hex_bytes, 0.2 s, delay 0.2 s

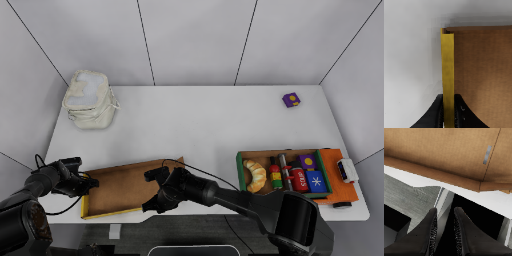R -92 759 143, -28 96 -5, 89 28 36, 16. L -376 826 203, 0 100 3, 99 -1 17, 9. Camera 856, 0 87 49, 100 0 0

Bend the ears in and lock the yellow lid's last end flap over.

7DC92587C7F880B82FD7D8008007F9800800800FFF
